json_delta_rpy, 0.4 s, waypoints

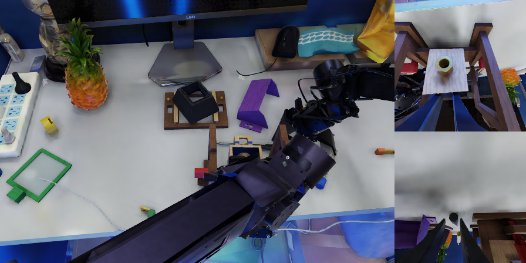R 421 -290 24, 20 48 -85, -93 38 -1, 27. L 335 -178 109, 67 -16 -73, 26 96 3, 18. Camera 71 -12 607, 59 -15 -80, -25 -97 0

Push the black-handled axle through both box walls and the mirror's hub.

{"right": {"position": {"x": 0.9, "y": 5.7, "z": -9.1}, "rotation": {"roll": 0.1, "pitch": 0.1, "yaw": 0.5}, "grip": 0.00}, "left": {"position": {"x": 0.1, "y": 0.0, "z": 0.0}, "rotation": {"roll": 0.0, "pitch": 0.0, "yaw": 0.1}, "grip": 0.00}}
